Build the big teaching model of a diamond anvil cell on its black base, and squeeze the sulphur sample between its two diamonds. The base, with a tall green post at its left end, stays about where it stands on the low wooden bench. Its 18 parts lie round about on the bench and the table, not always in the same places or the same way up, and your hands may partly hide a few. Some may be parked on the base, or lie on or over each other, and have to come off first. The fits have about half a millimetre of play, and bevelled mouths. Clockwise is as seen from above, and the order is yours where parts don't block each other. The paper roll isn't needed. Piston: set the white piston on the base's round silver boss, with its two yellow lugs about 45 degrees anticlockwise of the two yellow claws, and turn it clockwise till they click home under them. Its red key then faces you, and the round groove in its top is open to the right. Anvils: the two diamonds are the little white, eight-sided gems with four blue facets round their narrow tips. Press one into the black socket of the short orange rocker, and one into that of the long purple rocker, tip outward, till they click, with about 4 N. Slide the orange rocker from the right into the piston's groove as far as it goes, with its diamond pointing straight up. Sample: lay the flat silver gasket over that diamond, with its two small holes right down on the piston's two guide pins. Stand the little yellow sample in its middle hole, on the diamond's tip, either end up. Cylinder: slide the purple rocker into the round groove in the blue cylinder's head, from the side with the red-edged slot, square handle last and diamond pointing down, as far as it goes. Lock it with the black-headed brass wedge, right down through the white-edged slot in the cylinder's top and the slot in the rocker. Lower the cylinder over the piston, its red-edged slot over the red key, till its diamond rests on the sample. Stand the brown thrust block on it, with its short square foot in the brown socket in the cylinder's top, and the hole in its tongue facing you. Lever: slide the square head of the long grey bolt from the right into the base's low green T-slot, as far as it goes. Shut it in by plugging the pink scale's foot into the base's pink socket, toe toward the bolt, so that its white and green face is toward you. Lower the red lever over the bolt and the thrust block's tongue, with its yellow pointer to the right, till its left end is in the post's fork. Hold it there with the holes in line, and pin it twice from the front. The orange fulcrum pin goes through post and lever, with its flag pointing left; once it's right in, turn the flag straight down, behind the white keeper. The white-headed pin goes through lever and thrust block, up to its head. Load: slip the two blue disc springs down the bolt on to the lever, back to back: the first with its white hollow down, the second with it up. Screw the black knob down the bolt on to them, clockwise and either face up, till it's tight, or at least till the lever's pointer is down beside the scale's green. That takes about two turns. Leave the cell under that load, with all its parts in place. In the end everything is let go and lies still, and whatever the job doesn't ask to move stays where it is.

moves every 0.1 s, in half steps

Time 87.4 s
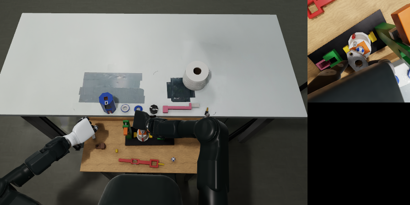C564 R486768345498600501416498554034e545683312 L418768338492599513589501546072e363714266

R486522507498514504490
R490518504498508502490
R492516500
R492514500500502502490
R492514498
